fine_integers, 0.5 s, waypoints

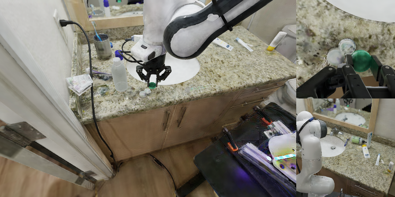R 492 323 62, 0 2 -100, -50 -87 -2, 32. Camera 144 570 509, 51 -34 -79, -52 -86 3
49178,32333,6194,-30172,8039,143,3183

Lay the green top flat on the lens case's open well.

50304,33235,5969,-29478,10899,-42,0
